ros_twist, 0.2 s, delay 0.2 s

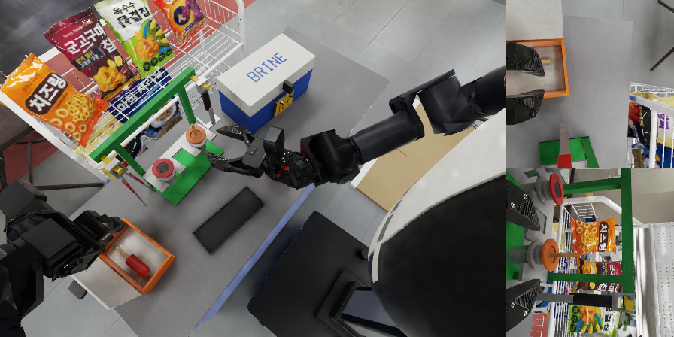R 506 -2 116, 97 21 -12, 21 -98 0, 68. L 518 315 107, 27 -9 -96, -3 -100 9, 22. Camera 197 207 704, 26 -33 -91, -79 -62 0

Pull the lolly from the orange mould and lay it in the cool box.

right_twist: {linear: {x: 0.000, y: 0.000, z: 0.000}, angular: {x: 0.00, y: 0.00, z: 0.00}}
right_gripper: {position: 0.068}
left_twist: {linear: {x: -0.046, y: -0.175, z: 0.034}, angular: {x: -0.43, y: -0.78, z: -0.58}}
left_gripper: {position: 0.022}
